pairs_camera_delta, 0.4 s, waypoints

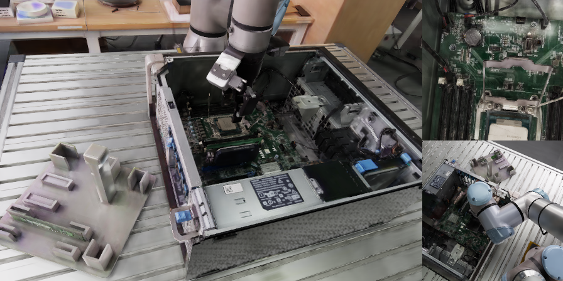R 48 -70 638, -13 67 73, 37 71 -60, 56. Camera 489, 13 -67 -73

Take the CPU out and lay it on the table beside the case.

position x=-2 y=+7 z=+9 rotation rx=-0.6 ry=+3.3 rz=+3.4 grip=+1
